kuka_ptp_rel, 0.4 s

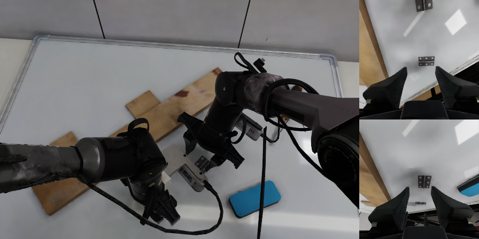R joints 32 120 -77 21 55 56, 284 -53 45, -22 24 -95, -61 -79 -5, 51. L joints -55 106 -58 2 48 -12, 179 50 62, -2 3 -100, -71 -71 0, 66. Camera 10 -23 704, 49 3 -87, 6 -100 0

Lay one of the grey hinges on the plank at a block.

R: PTP_REL {A1 0.00, A2 -0.02, A3 -0.08, A4 -0.04, A5 0.08, A6 0.06}
R: GRIP(50.8)
L: PTP_REL {A1 -1.11, A2 1.62, A3 -0.27, A4 -0.07, A5 -1.29, A6 -1.17}
L: GRIP(66.6)
